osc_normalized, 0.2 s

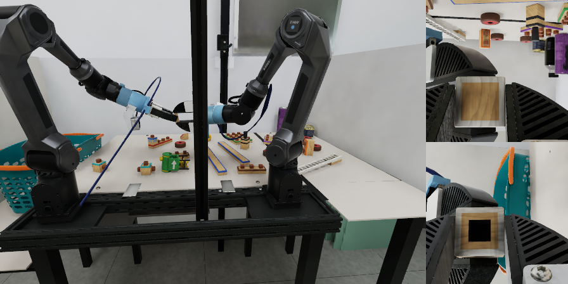R 238 3 178, 55 83 -14, 1 -17 -99, 30. L 240 21 178, 14 -89 -44, 99 16 0, 30. Camera -494 -54 318, 95 -8 -31, -9 -100 0

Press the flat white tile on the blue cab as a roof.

[0.000, 0.000, 0.000, 0.000, 0.000, 0.000, 0.01, 0.000, 0.000, 0.000, 0.000, 0.000, 0.000, 1.00]
